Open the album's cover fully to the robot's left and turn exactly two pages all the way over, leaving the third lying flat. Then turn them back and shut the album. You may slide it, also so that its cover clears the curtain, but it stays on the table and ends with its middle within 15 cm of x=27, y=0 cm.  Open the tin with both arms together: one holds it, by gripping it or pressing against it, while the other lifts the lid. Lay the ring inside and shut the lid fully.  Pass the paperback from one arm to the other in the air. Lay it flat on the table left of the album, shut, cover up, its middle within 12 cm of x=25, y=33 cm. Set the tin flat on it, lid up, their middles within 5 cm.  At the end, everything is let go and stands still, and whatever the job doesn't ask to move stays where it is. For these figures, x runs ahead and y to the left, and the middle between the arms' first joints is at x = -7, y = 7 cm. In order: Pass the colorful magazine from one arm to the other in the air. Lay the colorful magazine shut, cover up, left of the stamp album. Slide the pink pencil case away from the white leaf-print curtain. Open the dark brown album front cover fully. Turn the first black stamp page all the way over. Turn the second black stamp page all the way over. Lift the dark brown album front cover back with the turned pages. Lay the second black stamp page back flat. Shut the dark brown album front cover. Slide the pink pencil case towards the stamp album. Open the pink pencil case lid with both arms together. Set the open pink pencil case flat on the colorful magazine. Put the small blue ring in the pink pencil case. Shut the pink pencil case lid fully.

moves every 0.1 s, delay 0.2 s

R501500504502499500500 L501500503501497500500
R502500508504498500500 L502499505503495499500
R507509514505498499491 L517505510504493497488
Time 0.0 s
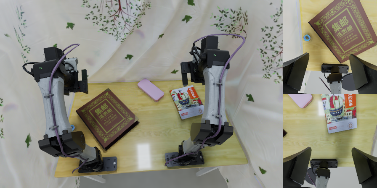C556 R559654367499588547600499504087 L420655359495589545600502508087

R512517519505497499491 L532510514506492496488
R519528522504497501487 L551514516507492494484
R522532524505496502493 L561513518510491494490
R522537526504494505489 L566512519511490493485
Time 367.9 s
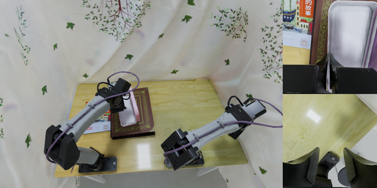C556 R596688321535589530565500424051 L460695356485588546597503525002

L450480521509518496499
L449480523511517497499
L448485526513516498499
L448491529514515499499
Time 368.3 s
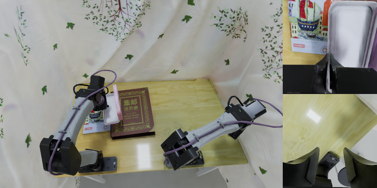C556 R596688321535589530565500424051 L438694359488589544598503521002

L454507529514514500499
L460521530513512501499
L475534525511511500499
L484538525511509500499
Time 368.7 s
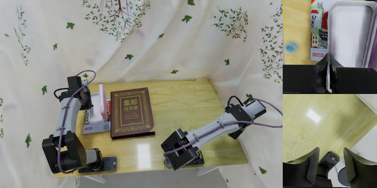C556 R596688321535589530565500424051 L419699362490588546598502519002

L493533521511508499499
L498526519510506498499
L499507522512505499499
L498493525513505499499
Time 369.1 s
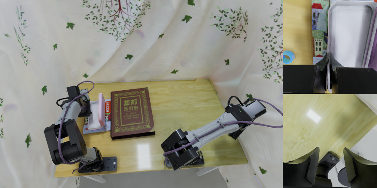C556 R596688321535589530565500424051 L414717359493591542599501515002

L498486524512505499499
L500486521510505499499
L500487519510504499499
L501486519510504499499
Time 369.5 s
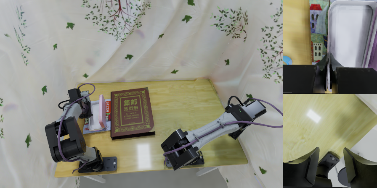C556 R596688321535589530565500424051 L414721361493590544599501514002

L500487517509503499499
L500488513506503499499
L499490509505502500499
L499491507504501500499
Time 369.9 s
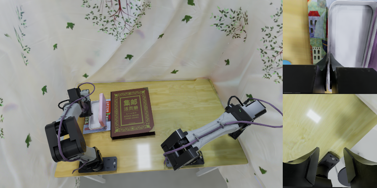C556 R596688321535589530565500424051 L414720363495588548599499512002

L499493505
L498494503
L498494502
L499496501
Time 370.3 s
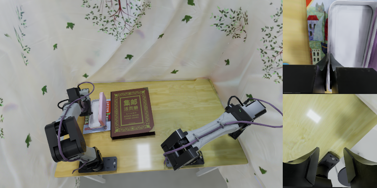C556 R596688321535589530565500424051 L414719365497586550599497510002

L500497500
hold
hold
hold
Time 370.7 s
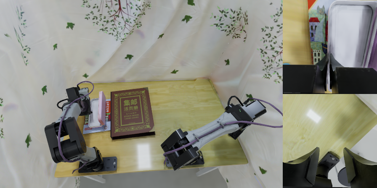C556 R596688321535589530565500424051 L414718365497586552599498510002

hold
L499501500
L498500502500499501499
L498504502500499502499
L498508502
L498514501500499503499
L499520499499499503499
L500525494496499502499
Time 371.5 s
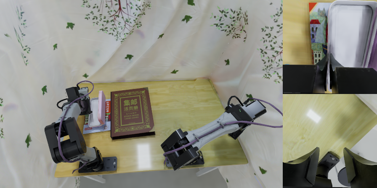C556 R596688321535589530565500424051 L413717367496584553599498510002

L503528490494499501499
L503525490494499500499
L503522490494499500499
L502520491494499500499
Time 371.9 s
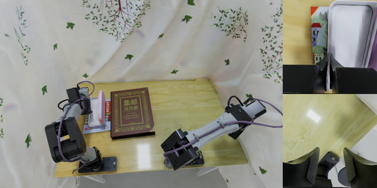C556 R596688321535589530565500424051 L413718368494583555599500511002

L502519491494499500499
L502519491494499500499
L502519491494499500499
L502517491495499500499
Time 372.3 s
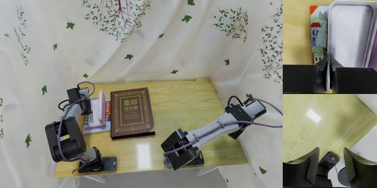C556 R596688321535589530565500424051 L413719368494583555599500511002

L502510494497499500499
L500503498
hold
L501502499
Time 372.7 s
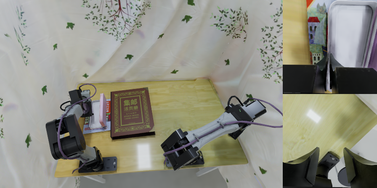C556 R596688321535589530565500424051 L413723365494586551599501511002

L501502499
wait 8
L501502500
L500503500
L500504500
L501505499
L501505499
L501505499500500500519
L501505499499500500519
L501504498499500499515
hold
hold
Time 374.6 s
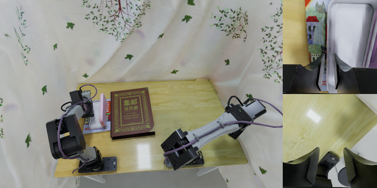C556 R596688321535589530565500424051 L414724365494586551599501511019

hold
L499501498
L500502497498500500500
L501501495497500499500
L502500492496500499500
L502491492496500498500
L502481491495501498500
L495466494498498500500
L488453498501495502500
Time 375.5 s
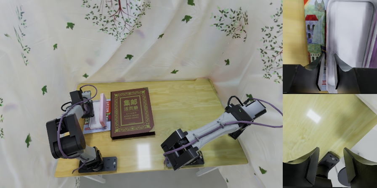C556 R596688321535589530565500424051 L414725364495587550599500511019

L477450494506485506506
L470454487508477508506
L465466477509466510512
L462474473511459511508
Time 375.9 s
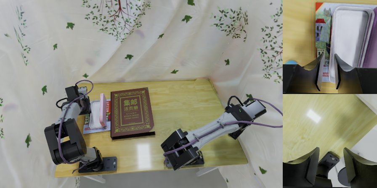C556 R596688321535589530565500424051 L410714365489584553598502517023

L462486468512454512513
L460489469514451514509
L458487471517450516514
L457484474519449517509
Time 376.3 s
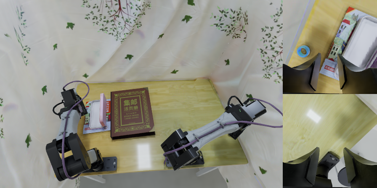C556 R596688321535589530565500424051 L401708358462577551585508552038

L458487476520449518511
L460491477521450518507
L468503481518457516500
L474514483514462514500
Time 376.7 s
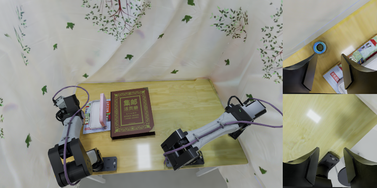C556 R596688321535589530565500424051 L390708349431564534550509586053

L483519487508473510500
L489519490504481508500
L492508494504488506500
L494500497503493505500
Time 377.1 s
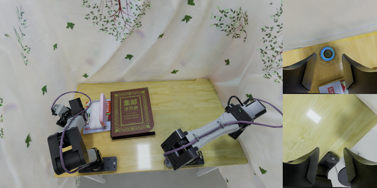C556 R596688321535589530565500424051 L384716344418555514520505598055

L495494498503496505500
L496494497501497504500
L497496496500497504500
L497496496500497503500
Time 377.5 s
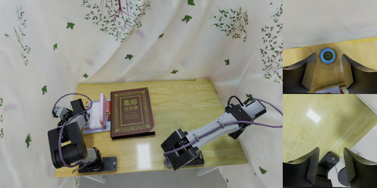C556 R596688321535589530565500424051 L383718344416553510514502599055

L498497496500498503500
L499498497
L499498498
L500498500
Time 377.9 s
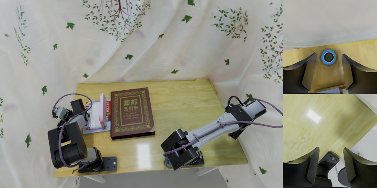C556 R596688321535589530565500424051 L382717343414551509512502599055

L500498501
L500498501
hold
hold
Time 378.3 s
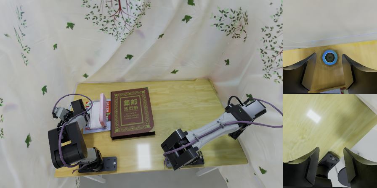C556 R596688321535589530565500424051 L382717343414550508511503599055

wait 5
L500500502
L499500503501500500500
L499503504
L499506505502500500500
L499513504
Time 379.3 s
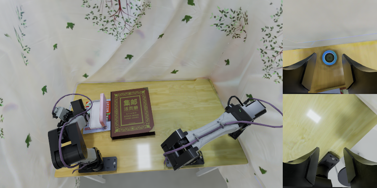C556 R596688321535589530565500424051 L382716343414550509511502599055

L500521502
L501525500
L501524500498500499500
L501518500
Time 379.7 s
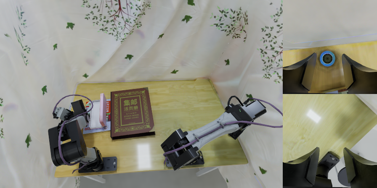C556 R596688321535589530565500424051 L381718344413549510511500599055

L501515500498500499500
L501511500499500499491
L501509500498500499491
L501508499498500499494
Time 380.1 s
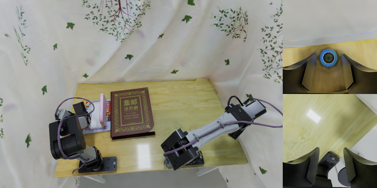C556 R596688321535589530565500424051 L382723343414550509511501599054

L502508499
L502508498
L502508498
L501506498498500499483
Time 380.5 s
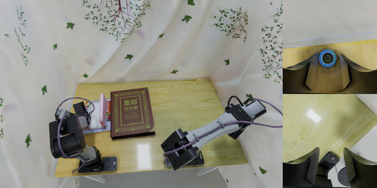C556 R596688321535589530565500424051 L382724344414550509511501599047

L501503499499500499483
L500501500500500500490
L500501500500500500494
L500501500500500500494
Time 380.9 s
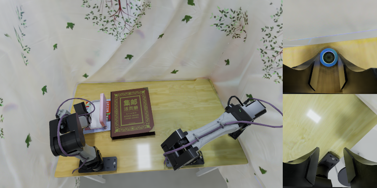C556 R596688321535589530565500424051 L382725343414550508511503599037

L501501499500500500494
L501501499500500499490
hold
hold
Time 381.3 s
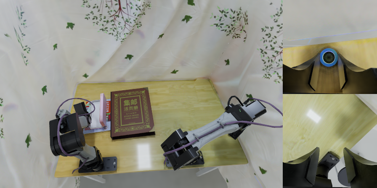C556 R596688321535589530565500424051 L382725343414550508511502599037

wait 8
L503502494497500499490
L505503489495499498490
L509493488494499498490
L513485487492498497490
L518472494494498496490
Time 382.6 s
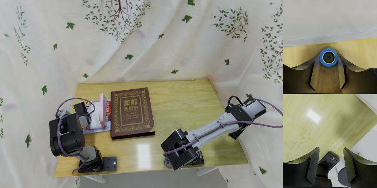C556 R596688321535589530565500424051 L382725343414551508510502599036

L520461503497497495490
L526457513500494489490
L532461515500492482490
L539471519500490472490
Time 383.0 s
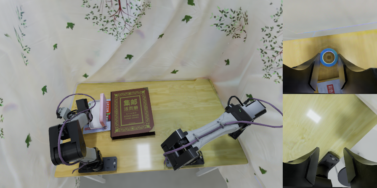C556 R597688321535589530565500424051 L388718343418556506511506599036

L545482520498488465490
L547495523497488462490
L549501526498488462490
L546509523498491468490
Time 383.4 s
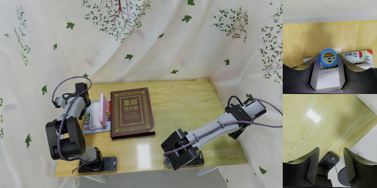C556 R597688321535589530565500424051 L398707355433575504503498600036

L542513522499493474490
L534517514498496483490
L527517509498498490490
L516510505498499495490
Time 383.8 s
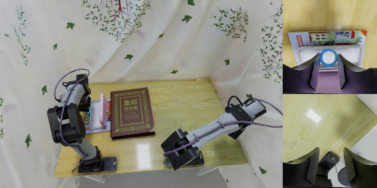C556 R597688321535589530565500424051 L410710363458591498494500600036

L508504503
L503502502
L502501501
L501501501
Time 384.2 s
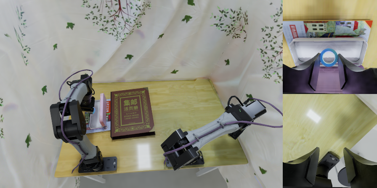C556 R597688321535589530565500424051 L415713364464593497493501600036

hold
hold
L501499502
L501498502
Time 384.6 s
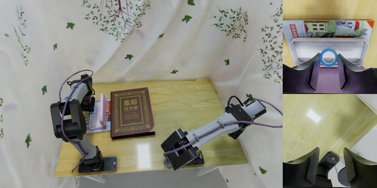C556 R597688321535589530565500424051 L416714364464593495492502600036

hold
hold
hold
hold
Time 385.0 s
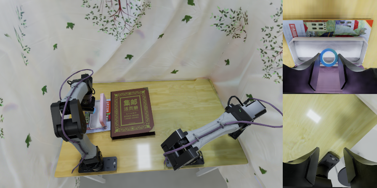C556 R597688321535589530565500424051 L416713364464593495493502600036

L500501501
L500501503502500500490
L500505503
L501508504502500499490
L501514505
L502519504503500498490
L502523503502500498490
L502524501
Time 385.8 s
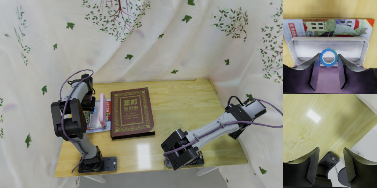C556 R597688321535589530565500424051 L416715365465594495493503600036

L501521502
L500518501502500499490
L500513502
L499510502
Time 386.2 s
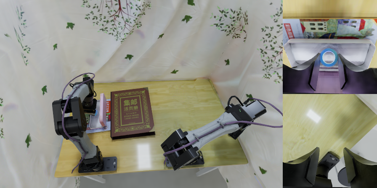C556 R597688321535589530565500424051 L417720364467594494493504600036

L499508501502500500516
L499507500501500500516
L499507500501500500513
L499507500
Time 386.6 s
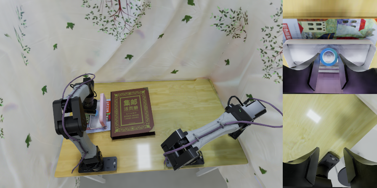C556 R597688321535589530565500424051 L417721364467594495493503600044

L499506500
L499504500
L499502501
hold
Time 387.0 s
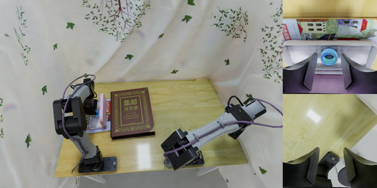C556 R597688321535589530565500424051 L417722364467594495493503600051

hold
hold
hold
hold
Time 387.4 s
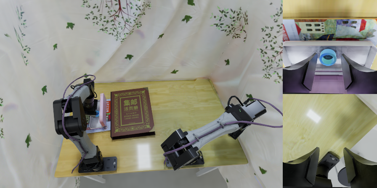C556 R597688321535589530565500424051 L417723365467594496493502600051

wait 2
L502498495498501498500
L505497491496502497500
L507485489495503493500
L507473486495503490500
L505455489496503485500
L502440493500502482500
L504433497502501483500
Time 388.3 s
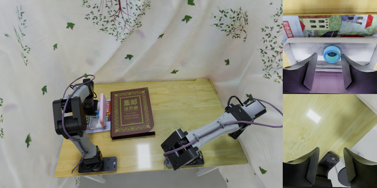C556 R597688321535589530565500424051 L419721363474596493495506600051

L509432495503500484500
L522441497503500487500
L531450498503499490500
L544463500502499494500
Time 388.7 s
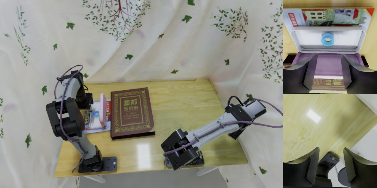C556 R597688321535589530565500424051 L418706366488599496494504600051

L554472504503499496500
L555485505504499498500
L549494506504499498500
L531503502504498499500
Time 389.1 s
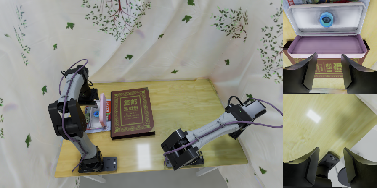C556 R597688321535589530565500424051 L431700368493600496498503600051

L519511499503498499500
L502509498503498499500
L491503500505499499500
L481498502506499500500
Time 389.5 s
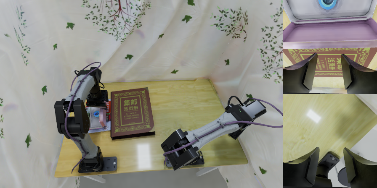C556 R597688321535589530565500424051 L441704366494600494500506600051

L474496501506500500500
L470495502506501500500
L469495502506502500500
L471499501506502501500
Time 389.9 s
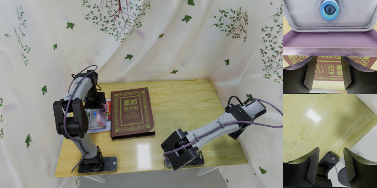C556 R597688321535589530565500424051 L436708366495600494497506600051

L472504501506502501500
L475509500505502501500
L476511502505502501500
L480513503505502501500
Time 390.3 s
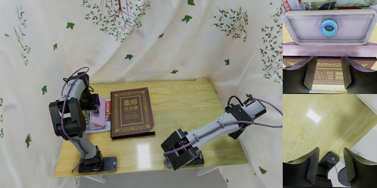C556 R597688321535589530565500424051 L426711365495600495496505600051

L483516503504502501500
L487517502503502500500
L490516503
L493514503
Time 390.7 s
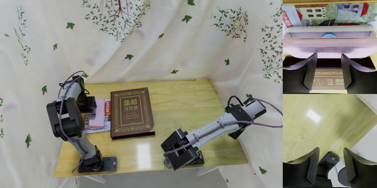C556 R597688321535589530565500424051 L420716364494600497496502600051

L494512503502501500500
L495509502
L496507501501500500500
L497505501
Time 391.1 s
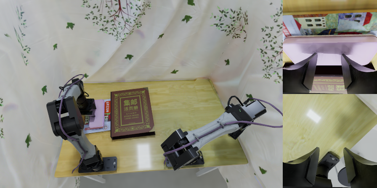C556 R597688321535589530565500424051 L419720364495600497497502600051

L497505501
L497505501
L497505501
L497505500
L498505500
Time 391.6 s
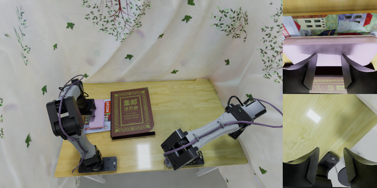C556 R597688321535589530565500424051 L419721364496600498497502600051

L498505500
L498505500
L498505500
L497505500
L497505500
L498505500
L498505500
L498505500
L498505500
L500502494497500500500
L502499488494500499500
L503480485494500499500
L503461482493500498500
L503438481494500499500
L500419485499500500500
L499419487503500502500
